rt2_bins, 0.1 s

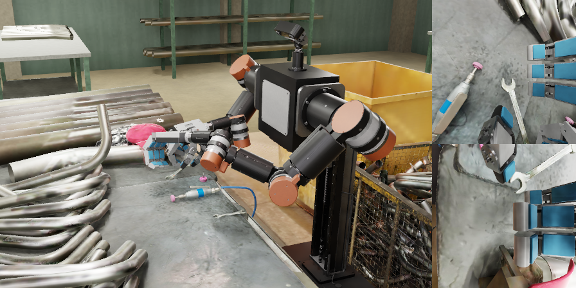R 425 -112 60, -1 -16 -99, -90 43 -7, 0, tips -100 -64 137, -97 -108 134, -47 -81 78, -24 -97 74. L 500 -12 99, 12 18 -98, 90 -44 3, 42, tips -101 64 137, -102 120 137, -74 133 134, -46 145 129. Camera 944 1679 823, -32 -88 -34, -94 34 0

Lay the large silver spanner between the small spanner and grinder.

0 128 128 128 128 128 128 255 128 128 128 128 128 128 128 128 128 128 128 128 135 132 119 128 128 128 177 128 128 128 128 128 128 128 128 128 128 128 128
